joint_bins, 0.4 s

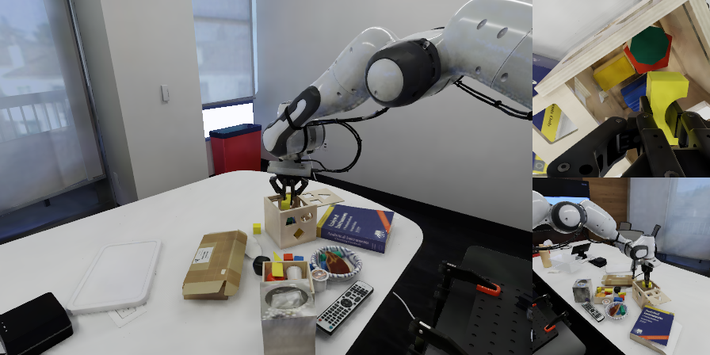R joints -11 64 -12 -68 13 136 35, 724 -259 137, 7 -4 -100, 88 48 4, 20. Camera 158 544 616, 59 -72 -37, -78 -63 -3

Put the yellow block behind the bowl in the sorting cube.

128 131 128 131 128 128 128 0
